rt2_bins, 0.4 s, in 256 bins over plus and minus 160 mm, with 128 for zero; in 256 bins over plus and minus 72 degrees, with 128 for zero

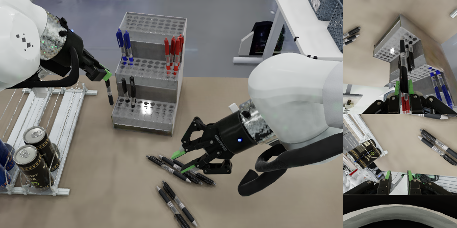R 343 -30 165, -7 75 -65, -51 -59 -63, 29. L 553 156 227, 33 -48 -81, 82 57 0, 15. Camera 8 5 719, 65 -2 -76, 0 -100 2

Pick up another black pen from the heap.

0 89 111 90 79 111 187 174 166 123 113 128 129 129 255
